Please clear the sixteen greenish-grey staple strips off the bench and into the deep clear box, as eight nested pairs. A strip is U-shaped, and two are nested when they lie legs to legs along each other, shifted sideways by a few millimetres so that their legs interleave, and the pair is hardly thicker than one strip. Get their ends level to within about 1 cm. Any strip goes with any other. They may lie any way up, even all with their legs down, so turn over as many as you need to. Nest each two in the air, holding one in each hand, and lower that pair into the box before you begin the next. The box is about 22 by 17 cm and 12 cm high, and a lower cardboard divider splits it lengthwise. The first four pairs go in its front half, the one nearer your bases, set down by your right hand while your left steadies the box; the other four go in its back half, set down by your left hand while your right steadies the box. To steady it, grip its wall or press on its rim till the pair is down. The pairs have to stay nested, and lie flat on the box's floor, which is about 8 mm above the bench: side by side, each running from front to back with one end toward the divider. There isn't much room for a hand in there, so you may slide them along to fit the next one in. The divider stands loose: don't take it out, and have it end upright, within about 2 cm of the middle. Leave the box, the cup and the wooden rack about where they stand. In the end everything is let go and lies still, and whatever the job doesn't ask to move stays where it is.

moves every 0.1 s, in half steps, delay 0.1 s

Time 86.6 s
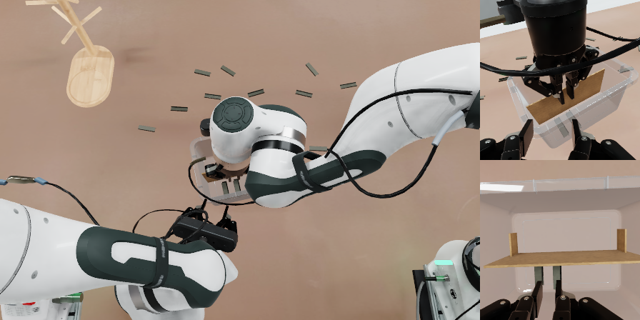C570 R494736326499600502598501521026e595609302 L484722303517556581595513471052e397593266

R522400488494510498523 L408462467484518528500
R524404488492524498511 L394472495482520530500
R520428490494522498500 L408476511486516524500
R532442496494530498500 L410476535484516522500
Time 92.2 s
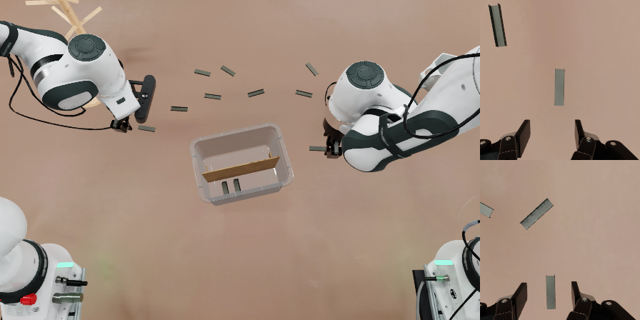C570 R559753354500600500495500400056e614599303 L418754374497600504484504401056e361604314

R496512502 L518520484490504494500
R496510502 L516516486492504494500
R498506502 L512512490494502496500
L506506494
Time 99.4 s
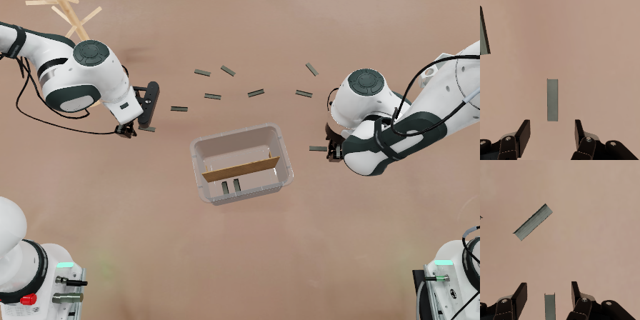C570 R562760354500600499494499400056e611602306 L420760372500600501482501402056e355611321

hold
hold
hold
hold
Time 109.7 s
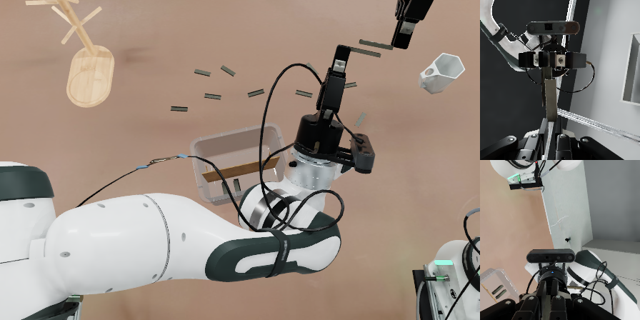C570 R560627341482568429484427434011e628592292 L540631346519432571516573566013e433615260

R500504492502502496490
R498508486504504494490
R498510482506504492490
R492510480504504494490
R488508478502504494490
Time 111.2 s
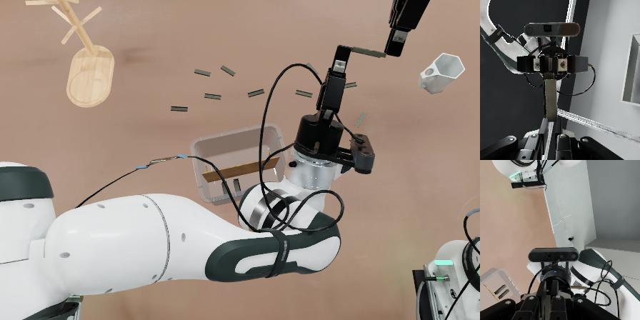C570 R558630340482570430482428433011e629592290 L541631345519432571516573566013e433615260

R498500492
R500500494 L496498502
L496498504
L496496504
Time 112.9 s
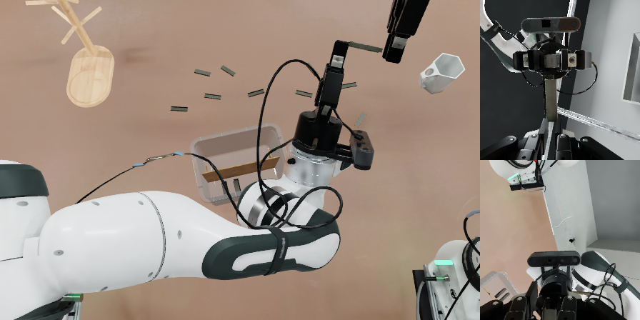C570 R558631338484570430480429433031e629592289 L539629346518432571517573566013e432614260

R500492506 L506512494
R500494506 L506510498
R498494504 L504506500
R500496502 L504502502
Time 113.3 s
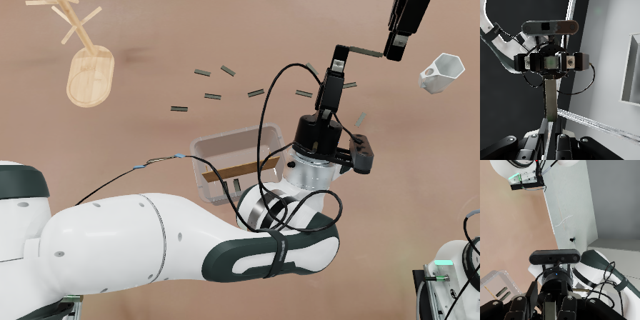C570 R558630339483570431480429433031e629592289 L540630345519433571516574565013e432614260

R486500504
R476504506496500500500
R468506508
R468506508
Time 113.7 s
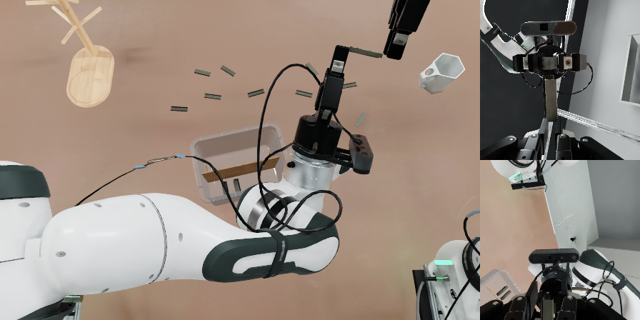C570 R558630339483571431480429432031e629592289 L540631345519433571516574565013e432614260

R462508509
R460508509 L504496500
R456508511 L504496498
R454508511
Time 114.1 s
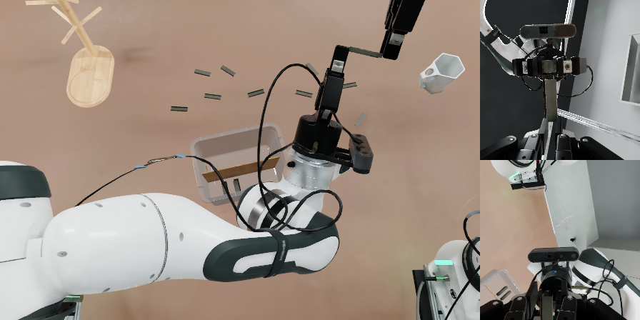C570 R557630339484571431480429432031e628592290 L540631346519432571516574566013e433614260

R454506511
R456506509494502504500
R460504509494502504500
R466504508496502504500
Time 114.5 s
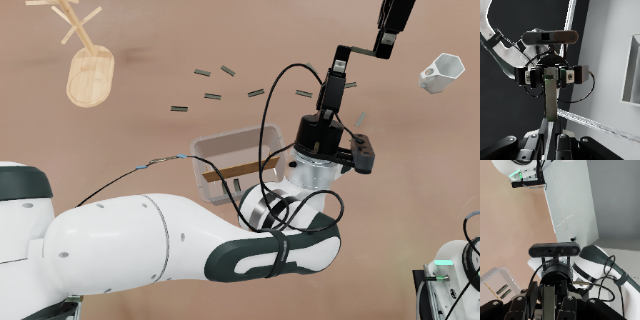C570 R554631340484570431480429432031e627592292 L541631345519432571516574566013e433615260

R470504508
R472502506
R472502504
R472502504
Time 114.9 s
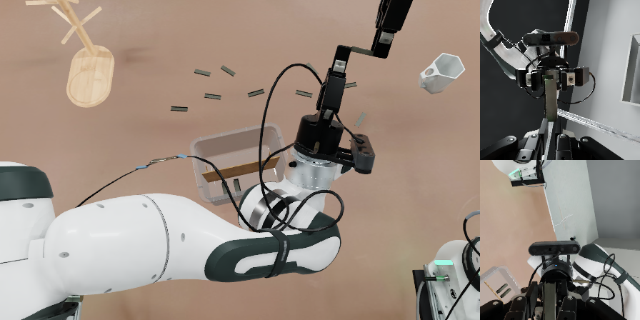C570 R553631340483570431480429433031e627593292 L541631345519432571516573566013e433615260

R476504504496502502468
R484504504496500500468
R492502504498500500470
R496500500498500500484
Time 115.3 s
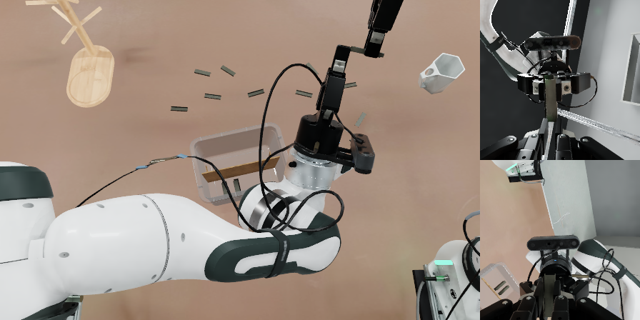C570 R551631341482569430480428434016e626593294 L540631345519432571516573566013e433615260

R498498498500500500484
R498498496500500500484
R498498496
R498498496
R498498496
R498498496
R498498496
R498498496
R498498498
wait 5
L500500498500500500519
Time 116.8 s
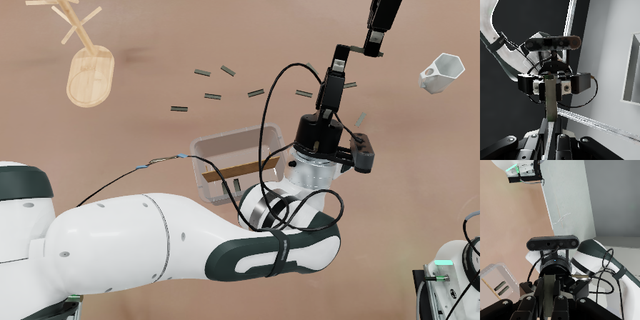C570 R550631341483569430480428434016e626593294 L540631346519432571516573566013e433615260

L500500500500500500519
L500502500500500500519
L500502500500500500511
R504502504
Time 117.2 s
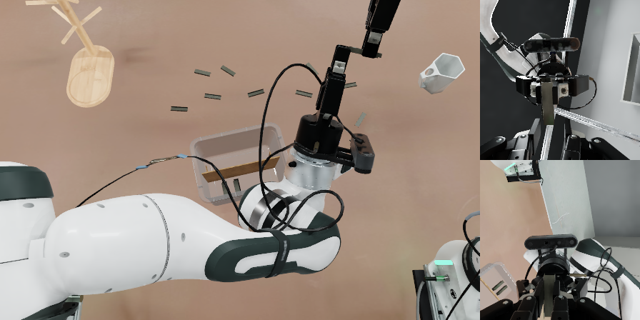C570 R549631340483569429480427434015e625593294 L540631345519432571516573566032e433615260

R508504506
R508504506 L498500504
R508504506 L498500504
R510502504 L498500504
R508502504 L498500504
R508502504 L498500504
R510522494506492506490 L470508508494502498500
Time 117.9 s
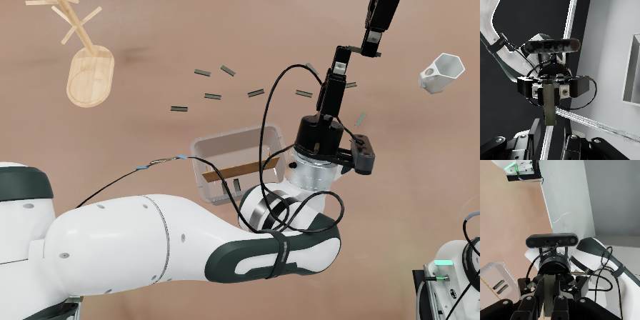C570 R549631341482569430480428434015e626593294 L540631345519432571517573566032e433615260

R512542484512486512490 L442518511488506496500
R514546482512484512490 L436520509486506494500
R502560474518476516490 L422534499476512488500
R490566468526470520490 L414542487466516484500
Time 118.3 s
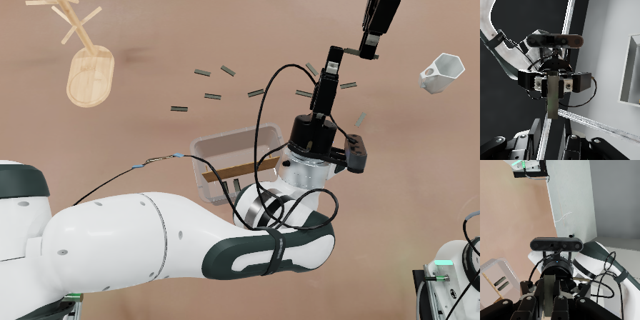C570 R549635342482570431486428432016e626593294 L537633347519433572518574564032e432613260

R479574464532464524490 L414554471458520477469
R473576460534460526490 L419564461452522475469
R475578460532460526490 L427570457450522475469
R477578464532458524490 L431574459450522475484
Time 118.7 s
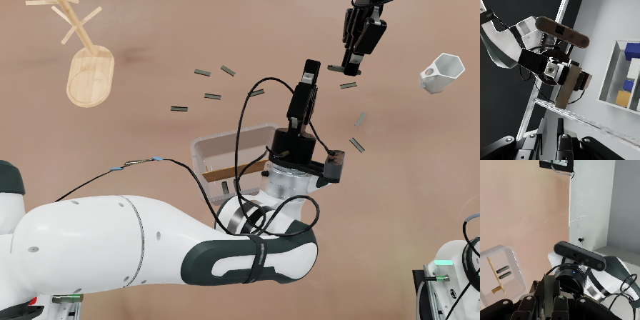C570 R544645340483576437506437423016e626592290 L529641344520443580531581550009e426608260

R478578466532458524490 L435576461450520473500
R478578468534456522490 L435576461450518473500
R478576470534456522490 L435576461450516471500
R478574470534454520490 L437576459450516471500
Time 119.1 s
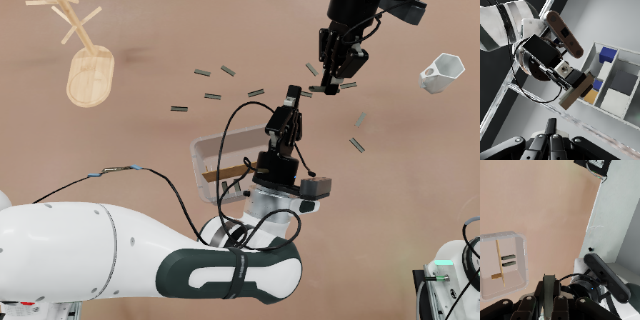C570 R538657338485582445528450418016e626592286 L523653339522459589544585529001e419603260

R478574470532454518490 L437574457450514469500
R478574470532452518490 L435574457450512469500
R478574472532452518490 L435572455450510469500
R480572474532452516490 L435572455450508469500
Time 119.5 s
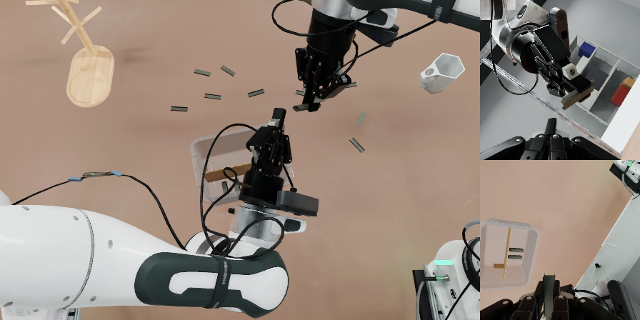C570 R531668336487587453550465421016e625591284 L517665334523476594557582507001e414600260

R480572474532452514490 L435570455450506469500
R480570476532450514490 L435570455450504467500
R478570476530448512490 L435570455452502467500
R476572478530448512490 L435570453452500467500
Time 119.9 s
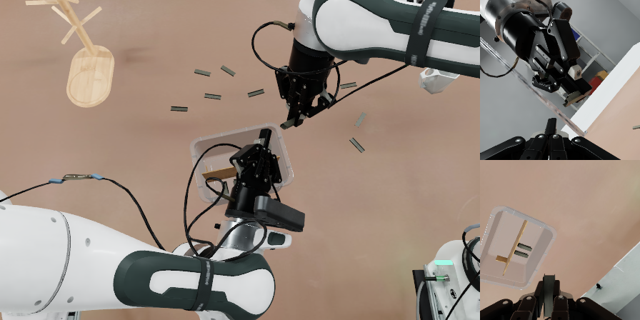C570 R525679334489592463569480430016e624591283 L511676329523494597568572489001e409597261

R474574480530448510490 L437570453452498467500
R470576482528448508490 L437570451452496467500
R468578484528446506490 L437568451452494469500
R464580484526446506490 L435568451454494469500
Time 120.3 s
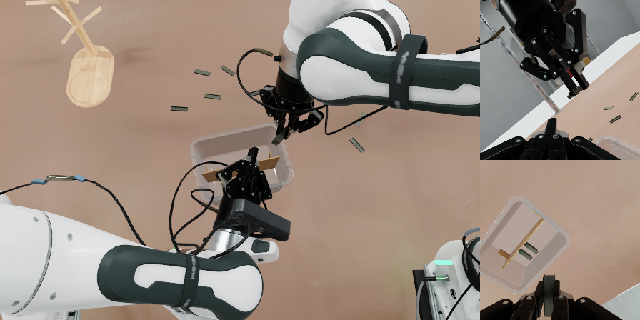C570 R521688331491596473584493446016e622591282 L505688324522512597578557475001e405596262

R462580485526446504490 L435568451454492469500
R462580485524446502490 L435568451454490469500
R462580485524444502490 L435568451454488469500
R462580485524444502490 L435566451454486469500
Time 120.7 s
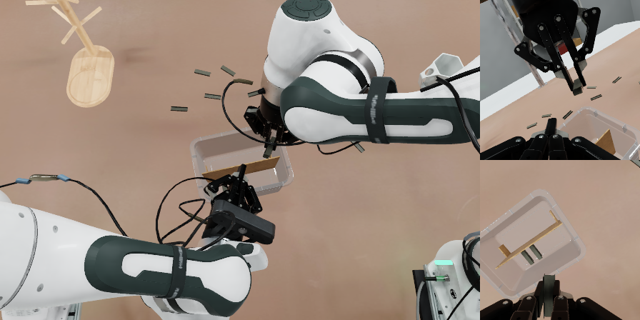C570 R515699330494598484595501468016e618593285 L499700318521529593586540468001e402594264

R462580485524444500490 L435566453454484469500
R464580486524444498490 L435566455454482471500
R468578486522446498490 L437566463456480473500
R472572486518450498490 L440560473460480475500
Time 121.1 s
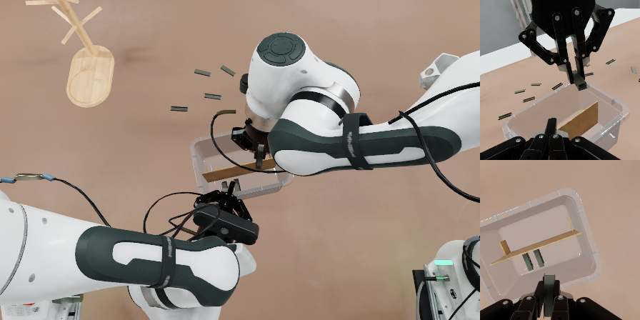C570 R509711329496600494600503493016e612595288 L493711312520545587593521468001e399593265

R480560488516458498490 L446550481466484480500
R488552492512466498490 L454540491472486484500
R492542492510474498490 L458532497478488488500
R496536492508478498490 L464524500482490490500
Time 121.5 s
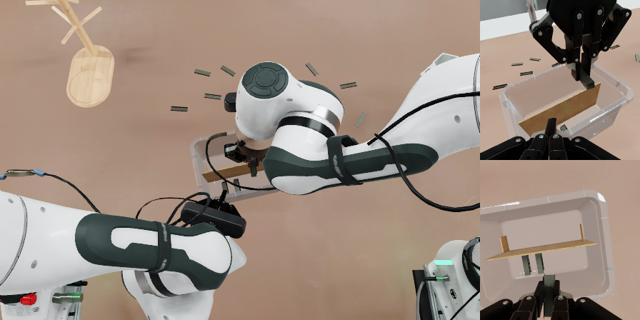C570 R506720328498600500599502510016e607598291 L489720310519555581596508473001e398593266

R498530492506482498490 L468518500486492492500
R498526492506484500490 L472516500488492494500
R498524494506484500490 L474514500488494494500
R500524494506484500490 L474516500488494494500
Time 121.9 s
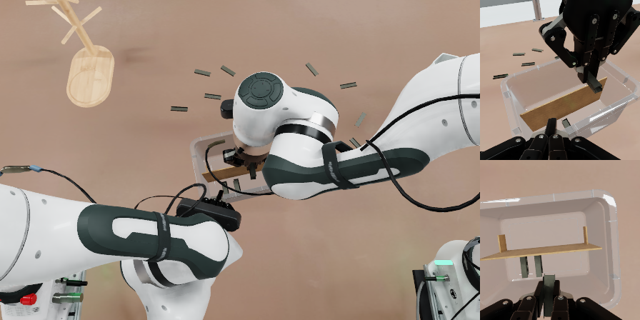C570 R505724328499600502599501515016e605599293 L487723311517559579597505475001e398593267

R500524492506484498490 L474518502488494494500
R500522492506486498490 L476514500490496494500
R500516492504488500490 L480508498494496496500
R500510494504490500490 L482504498496498496500
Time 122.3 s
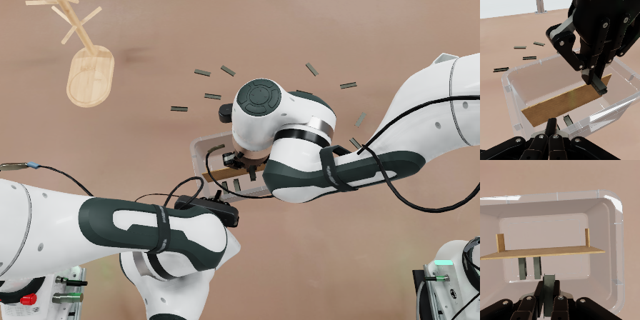C570 R505727327499600503598500519016e604600294 L486725312517561577597502477001e399593268

R502506496504492500490 L486502496
R502504496504492500490 L486502496
R502504496504492500490 L486500496
R504504494502494500490 L486500496
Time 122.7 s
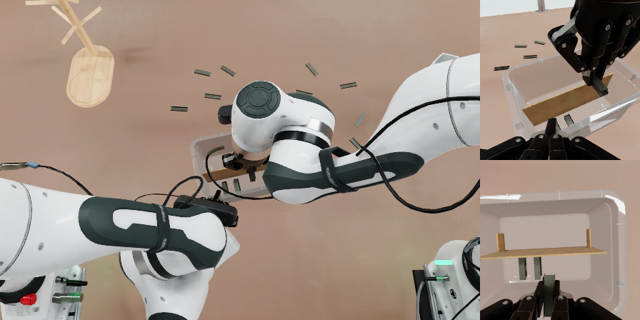C570 R505727327499600504598500520016e604600294 L485726312516562577598502478001e398593268

R504502496 L490496498
R504500500 L494492498
R504498502 L498490498
R502498502 L502490498
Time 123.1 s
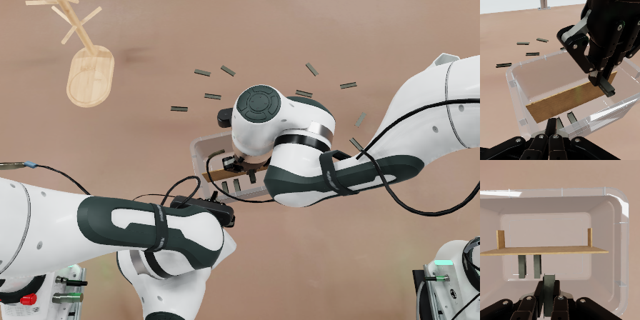C570 R505728326499600504598500522016e604600294 L483727311516562577598501479001e398593268

L502494500
hold
hold
hold
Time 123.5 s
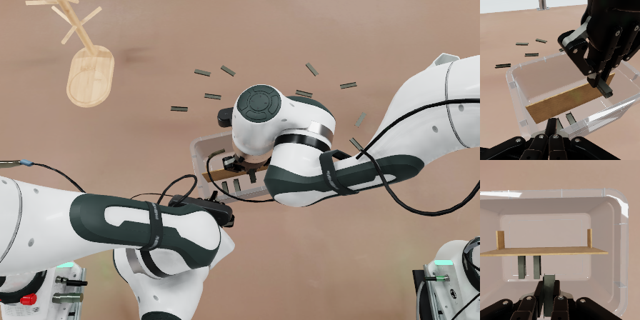C570 R505728327499600505597500522016e604600294 L483725311517562576598500478001e396592269

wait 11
R500514504 L502510502
R498530510 L502518502
R496560510 L502524502
R492588508 L504526502
R488582504 L506520500
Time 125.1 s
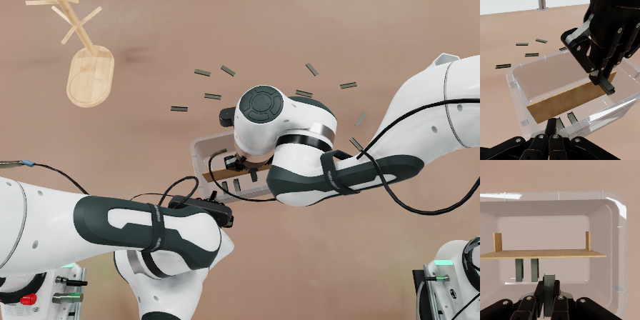C570 R506730328499600506597500523016e603601294 L483727311517562577597501477001e397593268

R484596500 L508516500
R482596500 L510514500
R482580500 L512510500
R484576500 L512512500
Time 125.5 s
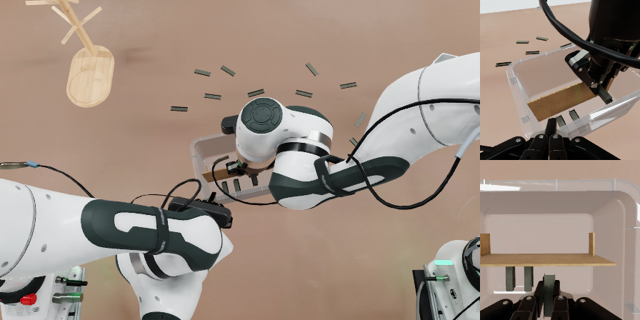C570 R506741328499600506597500524016e599604298 L482729311517562577597502477001e399593268

R482570500 L512512500
R482564502 L512512500
R482550502 L510512500
R482546502 L510512500
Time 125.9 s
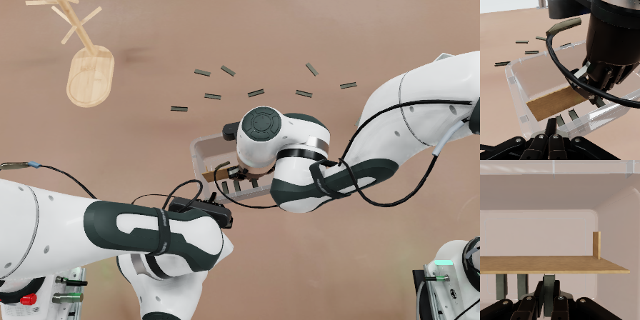C570 R507748328499600505597500524016e596607300 L482730311517562577597501477001e400593267

R480544502 L508512500
R480542502 L508512498
R480540500 L508512498
R482540500 L504512498
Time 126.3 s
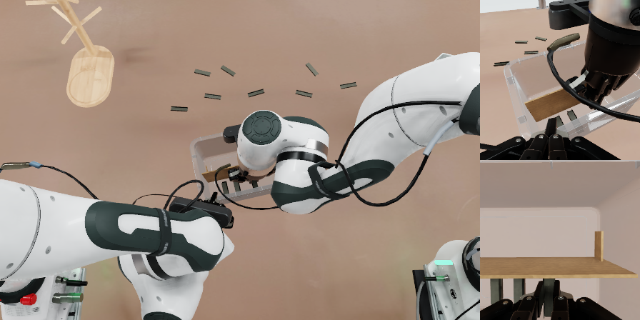C570 R507751328499600505597500524016e594609301 L483730312517562577597501478001e400593267

R482540502 L502512498
R482538502 L500512498
R482538502 L498512498
R482534500 L498512498
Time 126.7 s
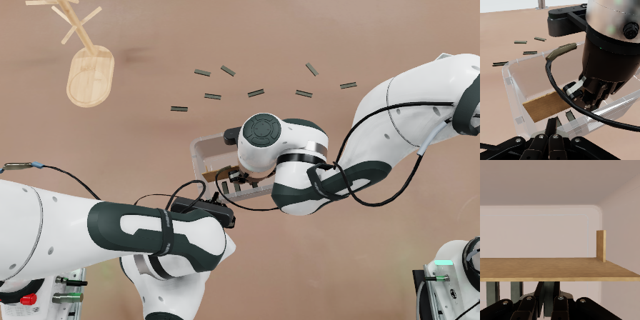C570 R507754328499600505597500524016e593610302 L484730312518561577597500478001e401594267

R482532500 L498512498
R482528500 L498512498
R482526502 L498512498
R482524502 L498512498
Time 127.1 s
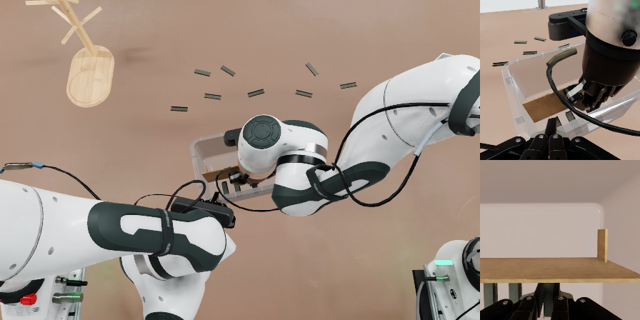C570 R507755327499600505597500524016e592611302 L484730312517561577597500478001e401594267

R482524502 L498512498
R484522502 L498512498
R488518502 L496512498
R492510502 L496512498
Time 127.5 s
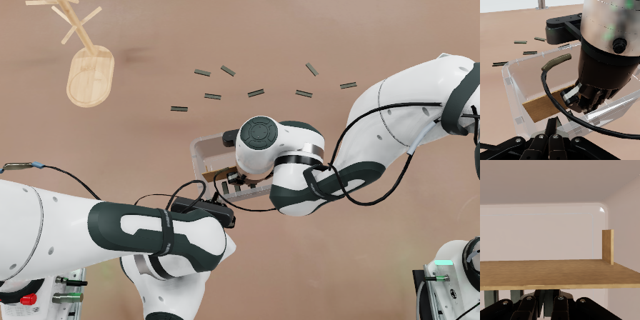C570 R506757328499600505597500522016e591612303 L484730312517561577597500478001e401594267

R496502500 L496512498
R500494500 L496512498
R504492498 L496512498
R506494498 L496512498
